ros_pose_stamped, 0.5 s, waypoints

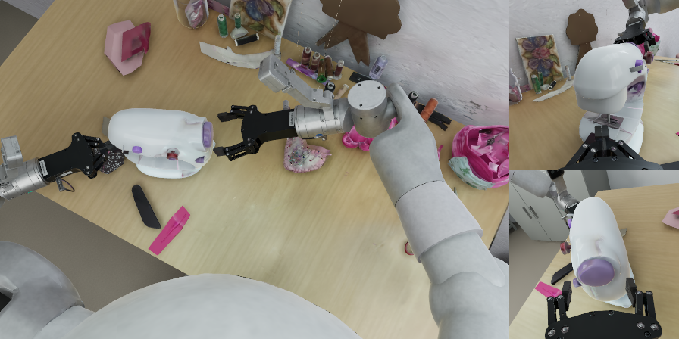R 352 203 142, -46 83 -33, 89 38 -26, 68. L 248 398 84, 77 -64 -2, -64 -77 0, 0. Camera 125 26 905, 24 12 -96, 46 -89 0
right_pose: {position: {x: 0.3518, y: 0.2027, z: 0.1423}, orientation: {x: -0.509, y: -0.638, z: -0.222, w: 0.534}}
right_gripper: {position: 0.0684}
left_pose: {position: {x: 0.2484, y: 0.3985, z: 0.0836}, orientation: {x: 0.672, y: -0.243, z: 0.658, w: 0.238}}
left_gripper: {position: 0.0000}

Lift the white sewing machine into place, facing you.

right_pose: {position: {x: 0.3426, y: 0.2145, z: 0.1382}, orientation: {x: -0.506, y: -0.641, z: -0.219, w: 0.534}}
right_gripper: {position: 0.0586}
left_pose: {position: {x: 0.2687, y: 0.3805, z: 0.0926}, orientation: {x: 0.671, y: -0.243, z: 0.659, w: 0.238}}
